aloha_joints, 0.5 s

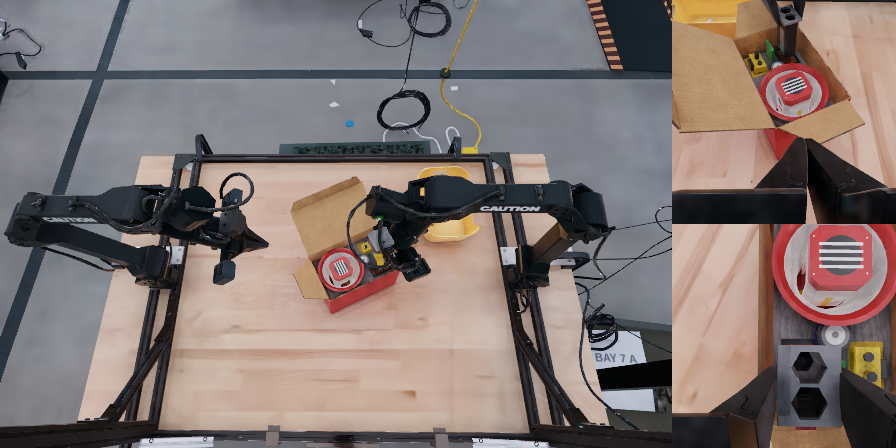R joints -6 94 83 -61 -11 -29, 4 -93 183, -16 34 -93, 90 43 0, 31. L joints -3 58 62 -45 -3 -3, -7 159 279, 1 -76 -65, -100 -2 0, 0. Camera -299 -2 1032, 41 2 -91, 0 -100 -2
[-0.048, 1.009, 1.091, -0.788, -0.049, -0.046, 0.00, -0.104, 1.636, 1.453, -1.057, -0.195, -0.507, 0.39]

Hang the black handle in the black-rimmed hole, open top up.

[-0.048, 1.009, 1.091, -0.788, -0.049, -0.046, 0.00, -0.105, 1.634, 1.425, -1.029, -0.194, -0.515, 0.00]
